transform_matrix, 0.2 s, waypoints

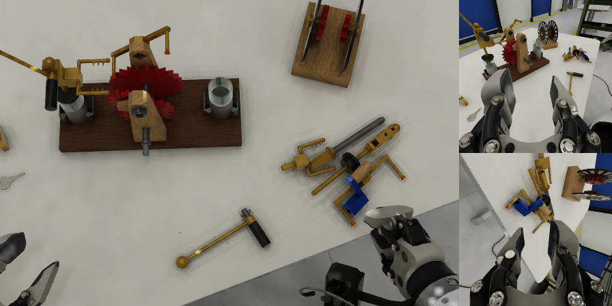R 319 -192 85, 79 8 -61, 61 -16 77, 32. L 389 231 170, 58 -81 4, -82 -58 0, 50. Camera 204 50 925, 30 -9 -95, -29 -96 0
right matrix: 0.038 0.613 0.789 0.319 0.983 -0.163 0.079 -0.192 0.177 0.773 -0.609 0.085; gripper: 0.032
left matrix: -0.019 -0.815 0.579 0.389 0.032 -0.579 -0.815 0.231 0.999 0.003 0.037 0.170; gripper: 0.050

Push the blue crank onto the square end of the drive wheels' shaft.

right matrix: -0.150 0.646 0.748 0.312 0.988 0.134 0.083 -0.192 -0.047 0.752 -0.658 0.078; gripper: 0.031
left matrix: -0.016 -0.815 0.580 0.389 0.029 -0.580 -0.814 0.231 0.999 0.003 0.033 0.170; gripper: 0.051
